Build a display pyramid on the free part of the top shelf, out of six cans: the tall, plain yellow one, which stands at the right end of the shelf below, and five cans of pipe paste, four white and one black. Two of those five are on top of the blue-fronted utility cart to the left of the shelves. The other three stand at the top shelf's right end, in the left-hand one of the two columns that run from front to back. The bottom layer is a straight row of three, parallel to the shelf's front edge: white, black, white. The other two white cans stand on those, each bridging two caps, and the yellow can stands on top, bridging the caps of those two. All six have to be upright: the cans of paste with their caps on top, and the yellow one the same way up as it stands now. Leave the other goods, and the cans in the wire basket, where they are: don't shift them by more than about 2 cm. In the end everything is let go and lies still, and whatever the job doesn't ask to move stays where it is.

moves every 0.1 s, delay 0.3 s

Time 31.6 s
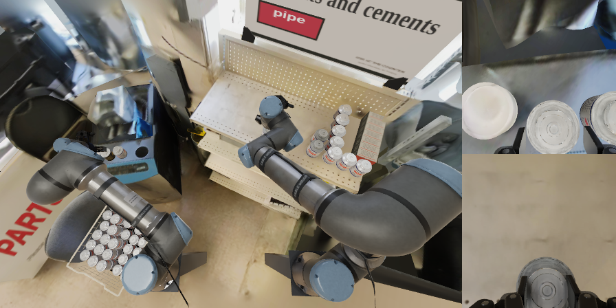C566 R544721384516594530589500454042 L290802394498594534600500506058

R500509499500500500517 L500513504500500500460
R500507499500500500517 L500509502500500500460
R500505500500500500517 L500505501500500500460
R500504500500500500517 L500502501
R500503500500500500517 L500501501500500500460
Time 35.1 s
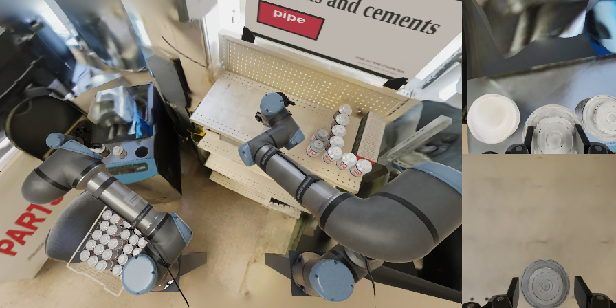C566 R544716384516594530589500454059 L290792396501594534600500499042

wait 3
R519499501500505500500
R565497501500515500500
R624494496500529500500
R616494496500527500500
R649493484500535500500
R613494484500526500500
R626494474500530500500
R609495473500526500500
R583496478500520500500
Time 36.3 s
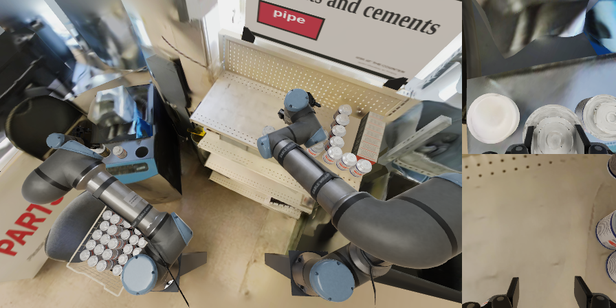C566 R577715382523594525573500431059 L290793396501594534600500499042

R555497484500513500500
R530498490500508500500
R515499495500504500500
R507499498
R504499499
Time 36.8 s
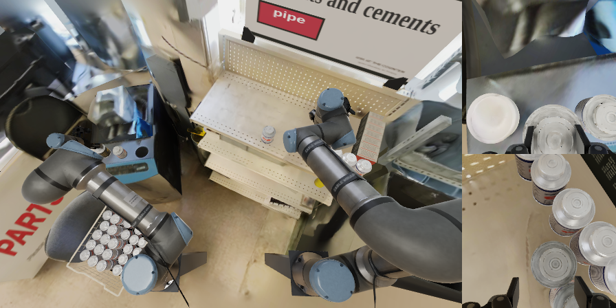C566 R602714376528594519557500418059 L290793396501594534600499499042

R502499500
hold
hold
hold
hold
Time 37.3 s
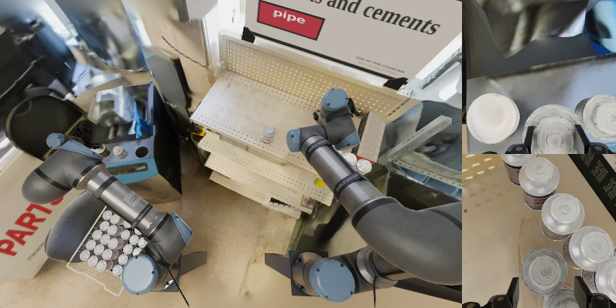C566 R605714375528594518555500417059 L290793396501594534600500499042

L500478500500506500490
L500457500500512500490
L500435500500517500490
L499420500500520501490
L499413499500522501490
L499410499501523500490
L500408499501523500490
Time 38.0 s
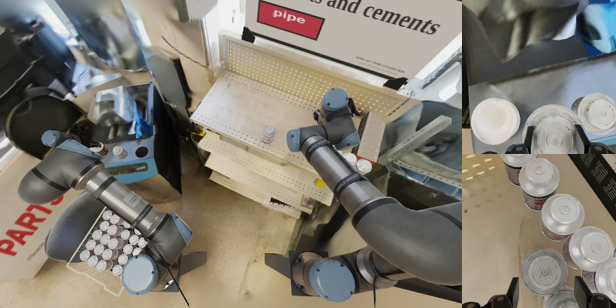C566 R605714375528594518555500417059 L290785396504594534600499491042

L500429499501518500490
L500429499500518500490
L500428499500518500490
L499421499500520500490
L499414499500521500490
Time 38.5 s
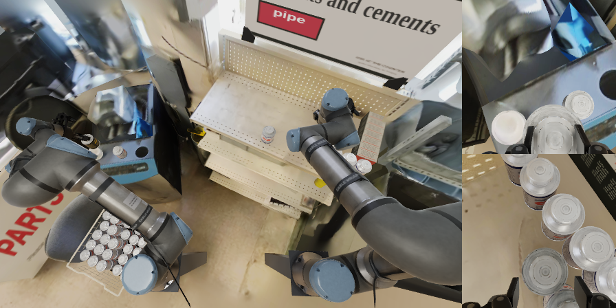C566 R605714375528594518555500417059 L290760396511594532595500469042

L500410499500522500490
L500408499500523500490
L500429499501518500490
L500429499501518500490
L500428498501518500490
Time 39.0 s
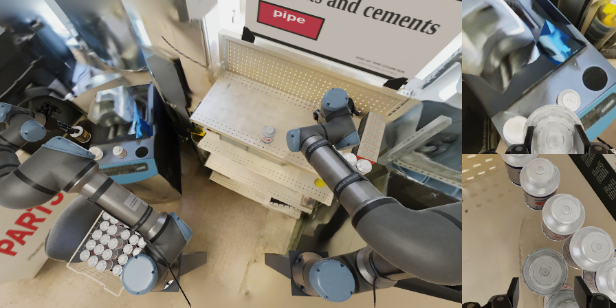C566 R604714375528594518555500417059 L290737396518594529586499450041

L500421498500520500490
L500436498500516500490
L500456498500511500490
L501477499500507500490
L501489499500503500490
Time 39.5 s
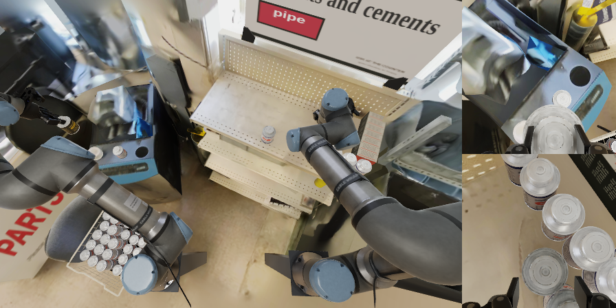C566 R604714376528594518555500417059 L290714396523594525574500433041

L500496500
hold
hold
hold
hold
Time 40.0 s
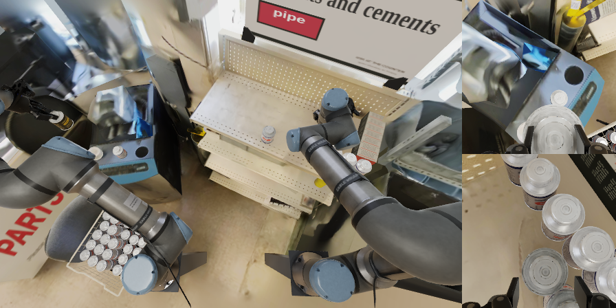C566 R605714375528594518555500417059 L290705396525594524569500428041

hold
L507501505
L526502519500501500490
L556504540499503501490
L595505563499505501490
L585502555499505501490
L619505568499506501490
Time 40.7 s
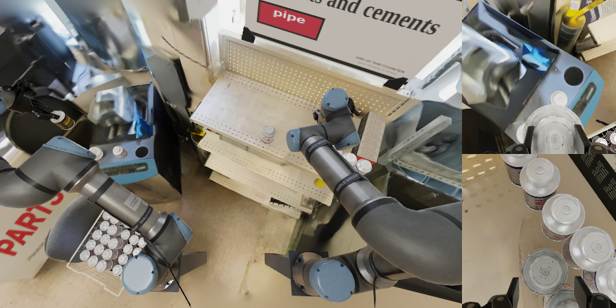C566 R605714375528594518555500417059 L292706398525594523569499427041

L593503551499504501490
L632505562499506501490
L605503547499505501490
L650506555500507502490
L620504541500505501490
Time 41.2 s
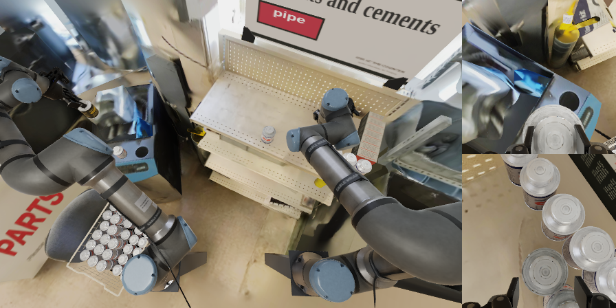C566 R605714375528594518555500417059 L320708415526594521565499424041

L667507544500507501490
L632504531500505501490
L600503521500504501490
L641505518500506501490
L611503512500505501490
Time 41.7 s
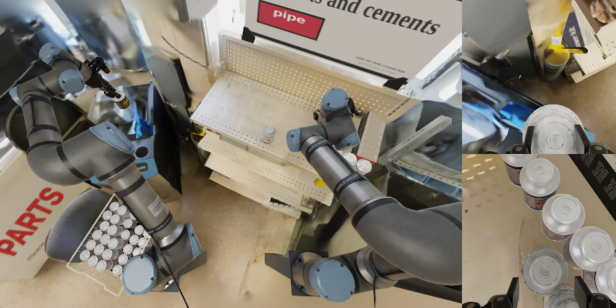C566 R605714375528594518555500417059 L360711431526595518560499420041

L671506507501507501490
L637504502501506500490
L604503499501504500490
L642505488501506500490
L611504488500504500490
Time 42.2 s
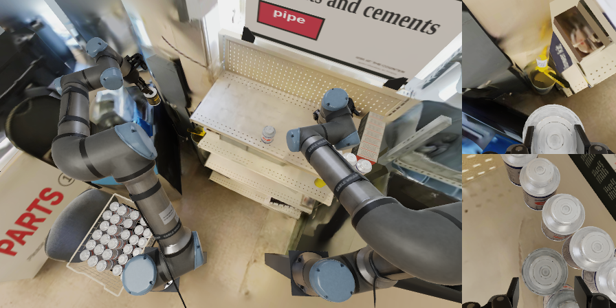C566 R605714375528594518555500417059 L399713436526595517555499417041

L664507471501507500490
L630505474501505500490
L598503478501504500490
L626504461501505499490
L597503468501504499490
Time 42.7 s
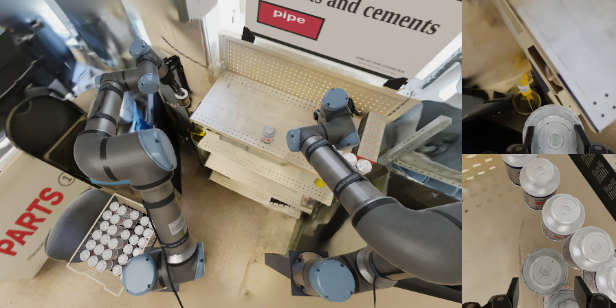C566 R605714375528594518555500417059 L439715434527595515550500414041

L636505446501506499490
L606503455501505499490
L628505436501506499490
L596503449500505499490
L608504435500505499490
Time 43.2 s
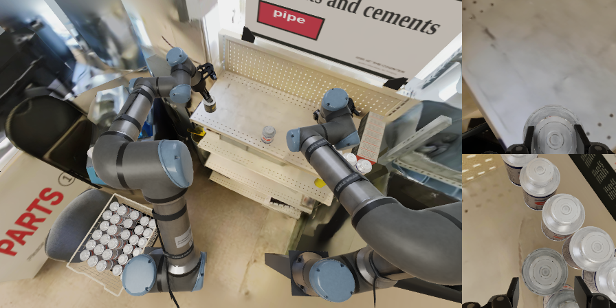C566 R605714375528594518555500417059 L475717424528595515546500411041

L608504428500505498490
L585503441501504499490
L577503443501504498490
L557502455501503499490
L538500468
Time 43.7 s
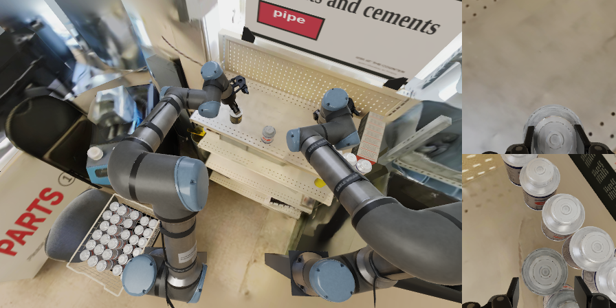C566 R605714375528594518555500417059 L508719406530595513541500409041

L523499480
L512498489
L506498495
L503498497
L501498499
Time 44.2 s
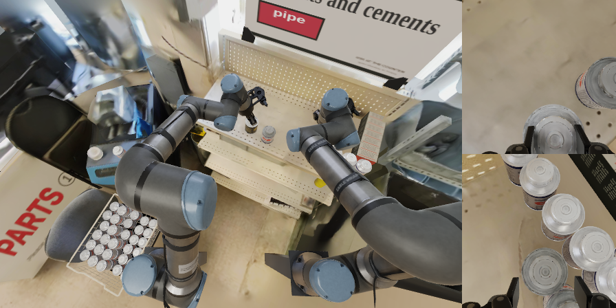C566 R605714375528594518555500417059 L524720394531594513538500408041

L500498499
hold
hold
hold
hold
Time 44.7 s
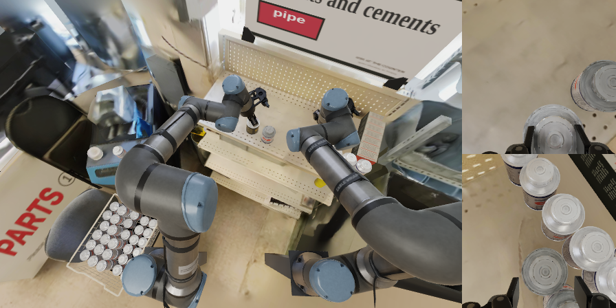C566 R605714375528594518555500417059 L525720393531594513538500407041

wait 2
R502506501 L502502499
R503511501 L505504497
R504515502 L507505495
R505519503 L510507493
R506521503 L511509492
R506521503 L511510492
R506522503 L509512494
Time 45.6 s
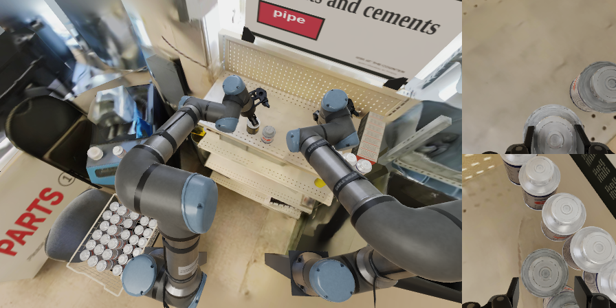C566 R605716376528594518555500417059 L526719392531594513538500408041

R506523504 L507514495
R505522504 L505515496
R504517503501500500460 L503512497499500500517
R503511502501500500460 L502509498499500500517
R502506501500500500460 L501506499499500500517
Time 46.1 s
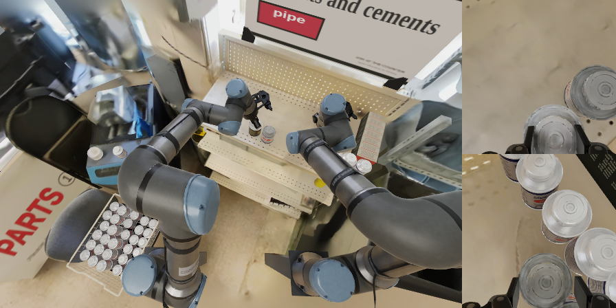C566 R607722377528594518555500417059 L529722390531594513538500408041

R501503500 L501505499500500500517
R500502500500500500460 L501504499500500500514
R500501500500500500460 L501503499
R500501500500500500460 L501502499
R500501500500500500460
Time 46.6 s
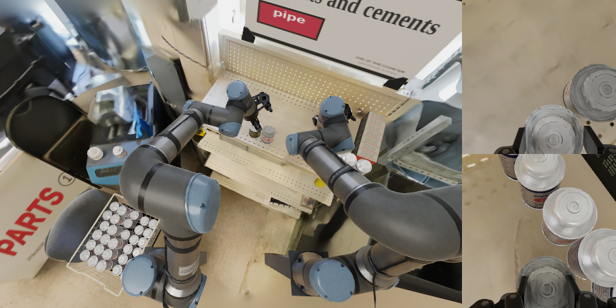C566 R607725377528594519555500417042 L529724390532594513538500408059

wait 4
R497481500 L498487501
R493462501 L496474501500498500500
R483445503 L493462501500496500500
R473432507500502500490 L490452502500494500500
R466428509 L484450502500490500500
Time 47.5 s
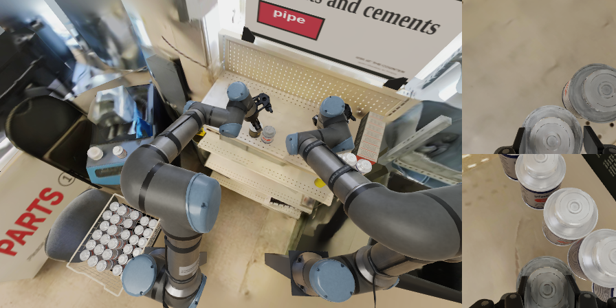C566 R607725377528594519555500417042 L529724389531594513538500408059

R461427510500503500490 L479450502500487500500
R458426510 L475450502501485500500
R457426510501503500490 L472451503501484500500
R456426510501503500490 L471451502501483500500
R456426510501503500490 L470453502500482500500
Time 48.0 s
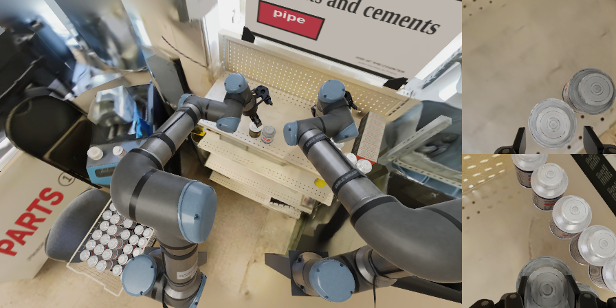C566 R600707379528594517554499416042 L526712390530594515545499411059

R466443508 L477464501500486499500
R477460505 L483475501500490499500
R487476503 L490485501500495499500
R493486502 L494491500
R497492501 L497495500
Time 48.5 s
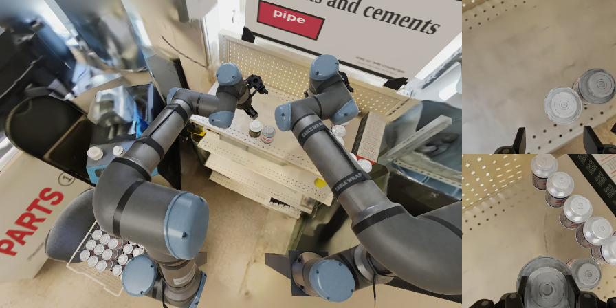C566 R587687382529594517551500414042 L518699390527594520559500419059

R498494501 L498497500
R499496500
R500498500
hold
hold
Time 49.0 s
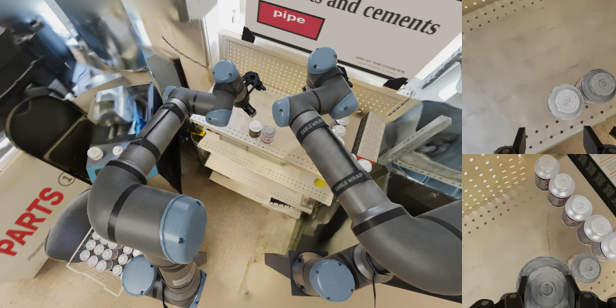C566 R585682383529594517551500414042 L516696390527594521562499422059

hold
hold
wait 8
L494503505500498500500
L477512520500496500500
L450526542500491500500
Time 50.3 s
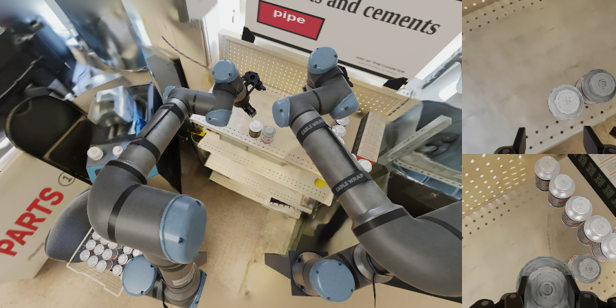C566 R585682383529594517551500414042 L516696390527594521562499421059

L413543566500486501500
L422538559500488500500
L391552573501484500500
L414540555501488500500
L377556566501483500500
L402544550500487500500
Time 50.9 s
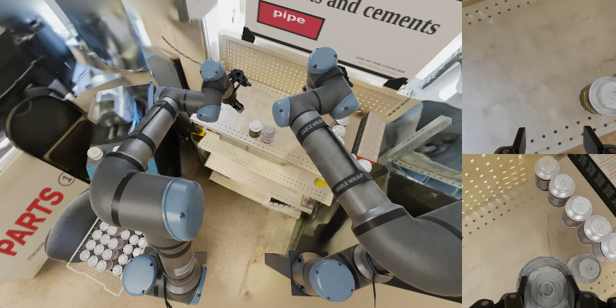C566 R585682383529594517551500414042 L501704403525594523569499427059

L358563558500481500500
L387550543500485500500
L341570546500480500500
L375554533500484500500
L405541523500488500500
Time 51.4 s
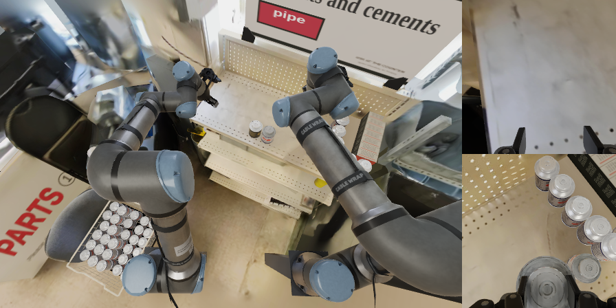C566 R585682383529594517551500414042 L468720420521594526579500439059

L367557519501484500500
L394545513501487500500
L339570507501481500500
L371556503500485500500
L401543500500488500500
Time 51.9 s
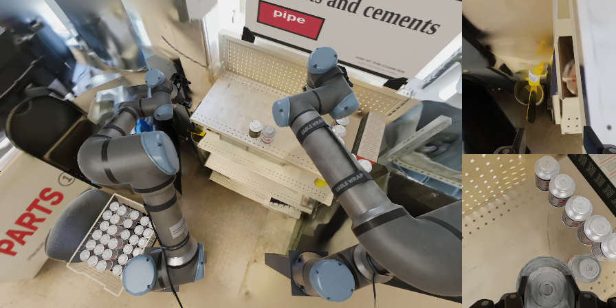C566 R585682383529594517551500414042 L431736430516594529588500453059

L367559488500484500500
L396546489500487500500
L350568472501482500500
L381554475501485500500
L410541479501489500500
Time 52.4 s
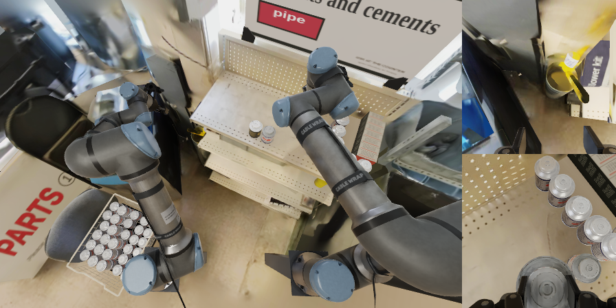C566 R585682383529594517551500414042 L394753431511594532594500467059

L386554464500485500500
L412542470500489500500
L380559451500484500500
L406546460500488500500
L390556445500485500500
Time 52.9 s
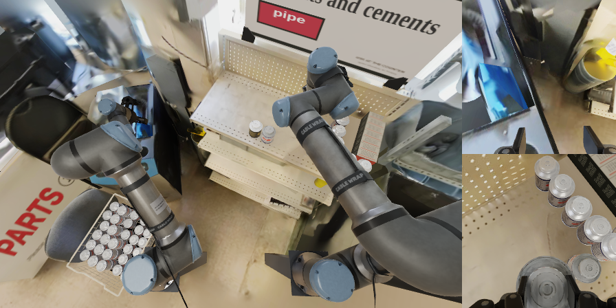C566 R585682383529594517551500414042 L360769423506594533598500482059

L418542457500489500500
L412547448501487500500
L418545447501488500500
L431538453501490500500
L450527465500493500500
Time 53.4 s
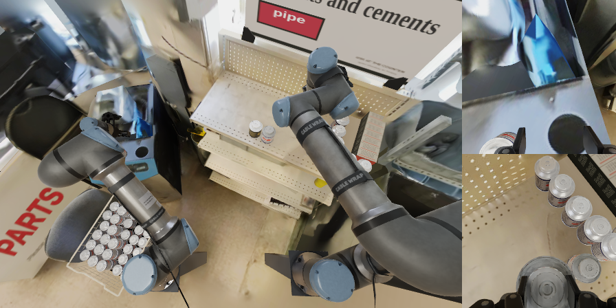C566 R585682383529594517551500414042 L330785410502594533600499496059

L469516478500495501500
L483508488
L491504495
L495502497
L497501498
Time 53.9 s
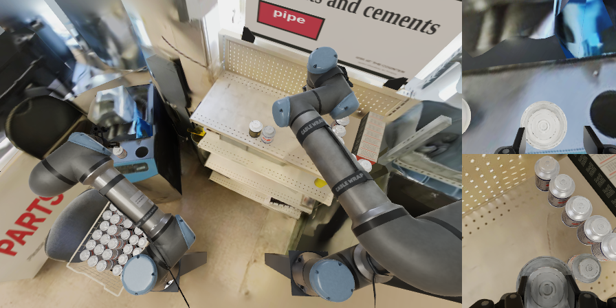C566 R585682383529594517551500414042 L312795398499594534600500505059

L498500499
hold
hold
hold
hold
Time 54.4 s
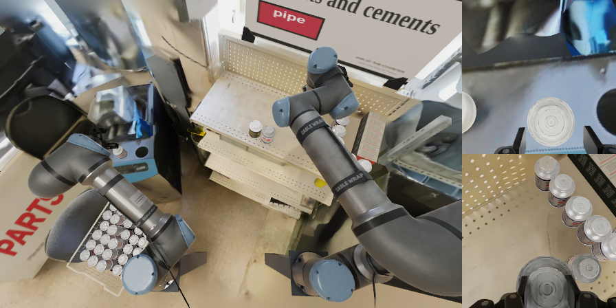C566 R585682383529594517551500414042 L310796397497594534600500506059

R488480503500501500490
R475460506
R464442509499503500490
R456430510499503501490
R452424511499503501490
R463441508
R461440508500503501490
R460438508
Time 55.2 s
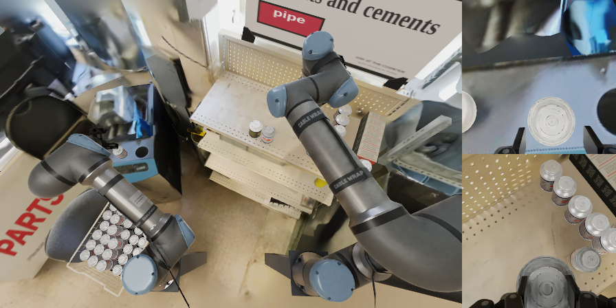C566 R577670385529594517549500413042 L310796397498594534600500507059

R456432510500503500490
R452426511499503500490
R451423511499503500490
R462441508
R462440508499503500490
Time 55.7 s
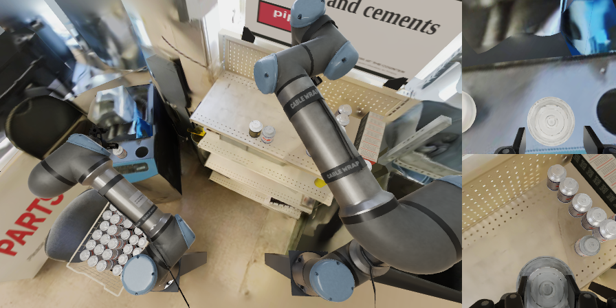C566 R565650388529594516547500412042 L310796397498594534600500507059

R461439508499503500490
R469452506
R477466504
R487482501
R493492500
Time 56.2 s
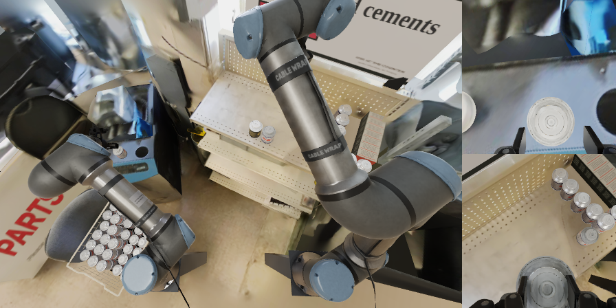C566 R552630391529595514544500410042 L310796397498594534600500506059

R497497500
hold
hold
hold
hold
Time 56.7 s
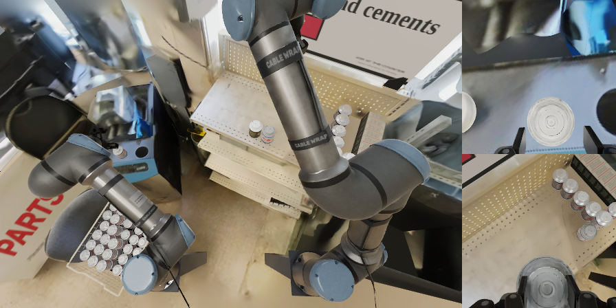C566 R548623392530595514543499410042 L310796397498594534600500506059

hold
R497506503
R487523511
R472547522501501500490
R455578532
R440609539501502500490
R450593532
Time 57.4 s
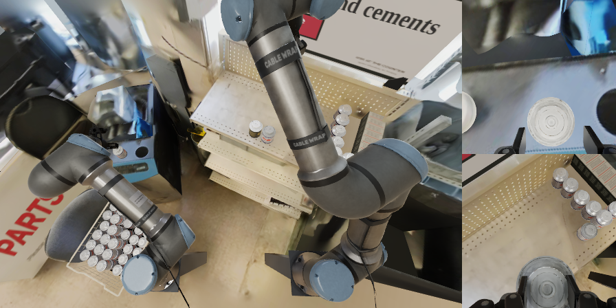C566 R546625393530595513543499410042 L310796397498594534600500506059

R444613529
R442631523500502499490
R454608517
R452625510500502499490
R454634502501503499490
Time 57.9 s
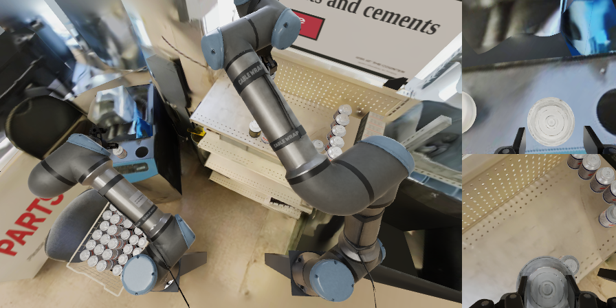C566 R531652402530595513542500409042 L310796397498594534600500506059

R465608499
R467614492
R473609486
R477602483500502499490
R483583484
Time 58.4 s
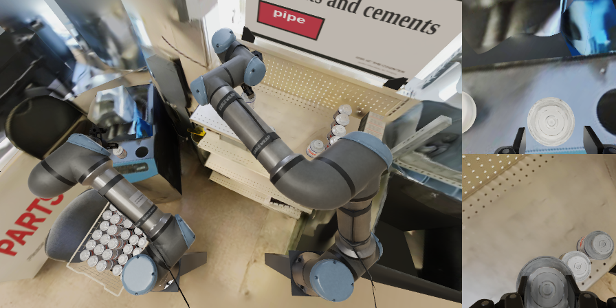C566 R517689406531594513540500408042 L310796397498594534600500506058

R490557488
R494534492
R497518495
R499509498
R500504499
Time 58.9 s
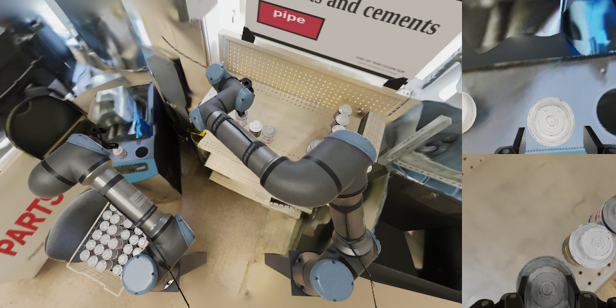C566 R510716401532594512538500408042 L310796397498594534600500506058

R500502500
hold
hold
hold
hold
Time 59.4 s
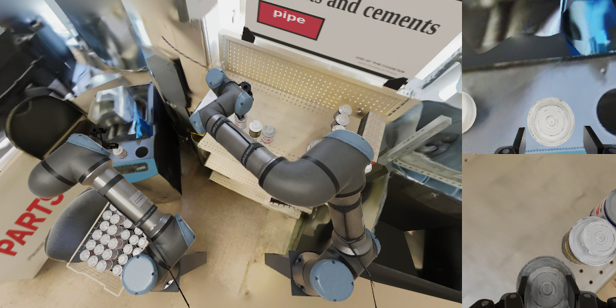C566 R510719401532594512538499407042 L310796397498594534600500506058

R503502498 L500506501
R505504497 L499512502
R507505495 L499517503
R508505495 L499521505
R509505495 L499523506
R509505495 L500523506
R507507496 L500524506
R505508497 L500524506
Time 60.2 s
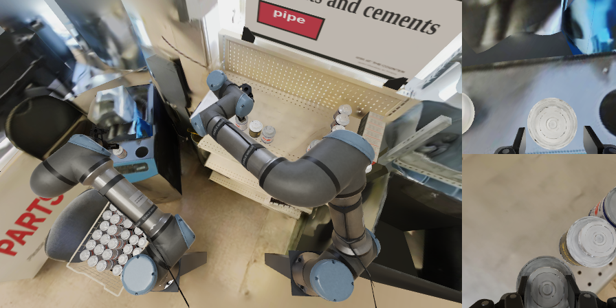C566 R511721400532594512538499407042 L310799397498594534600500506058

R503509498 L500524506
R502506499501500500517 L500518505500500500460
R502504500501500500517 L501513503500500499460
R501502500501500500517 L501508502500500499460
R501500500500500500517 L501505501
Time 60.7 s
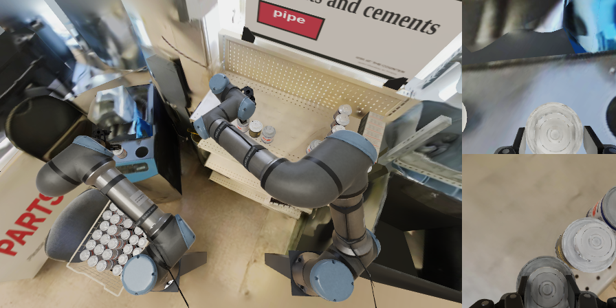C566 R513724398532594512538499407042 L309805399498594534600500506058

R500500500500500501517 L501503500500500500460
L501503500500500500460
L501503499500500500460
L501503499500500500460
L501503499
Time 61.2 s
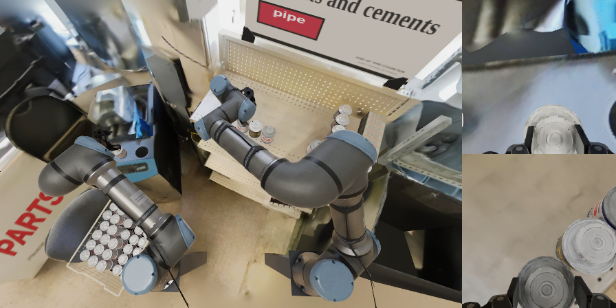C566 R513725398532594513538500407059 L309807400498594534600500506041

L502503499
L502503499
L502503499
L502503499
R500491500 L506488499500501499490
R500483500 L511473499
R500474499 L519462499499503499490
R500468500 L524451501500504500490
R500474500 L520460501500503500490
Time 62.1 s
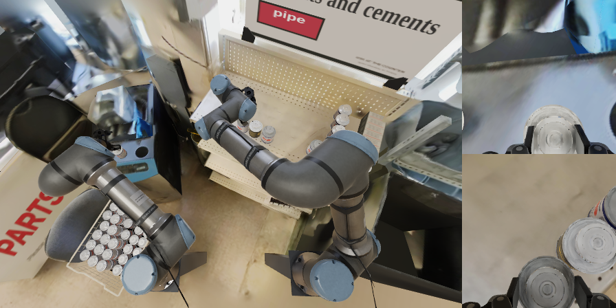C566 R513724398531594513538500407059 L310807400498594534600500506041

R500482500 L515472500
R500489500 L509483500
R500494500 L505490501
R500497500 L503494501
L501496501
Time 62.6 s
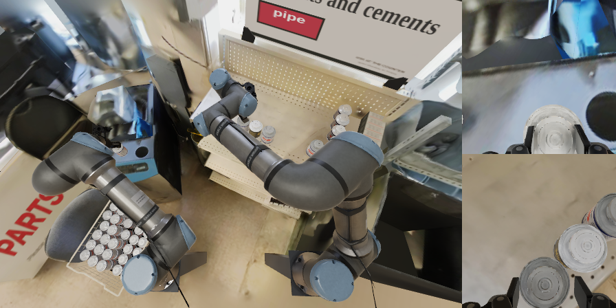C566 R513717398531594513538500407059 L315796399499594534600499504041

L501497501
hold
hold
hold
hold
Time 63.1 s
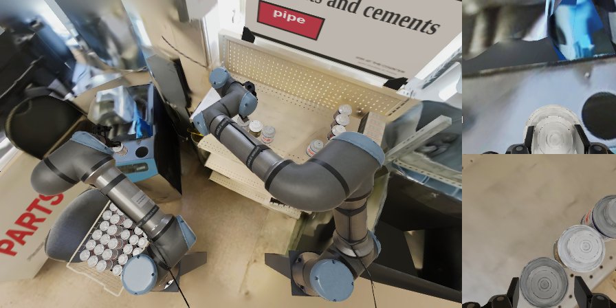C566 R513716398531594513538500407059 L316795399499594534600499503041

hold
R507499500
R527497497
R557494492500501500500
R591491484
R622490472500502500500
R603492475
R618493462500503500500
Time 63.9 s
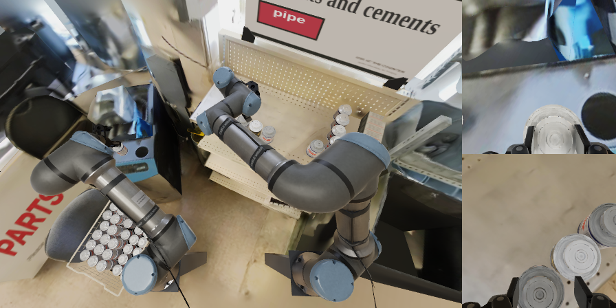C566 R519715398531594513538500407059 L316794400499594534600499503041

R628496449500503500500
R604498456
R613500444500503500500
R613503435
R588503447
